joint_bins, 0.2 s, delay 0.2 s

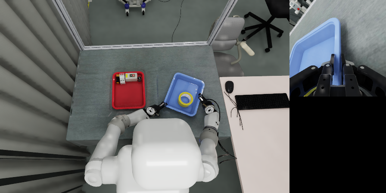R joints -26 -19 -9 -29 36 -21 20, 497 -428 34, 85 8 -53, -31 -72 -62, 15. L joints -48 -7 -102 -41 -117 3 -4, 424 -145 35, 46 -69 -56, 28 -48 83, 14. Camera 25 33 1234, 37 -2 -93, -3 -100 1

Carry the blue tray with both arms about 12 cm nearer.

142 129 122 89 123 148 144 0 120 138 131 100 131 116 115 0
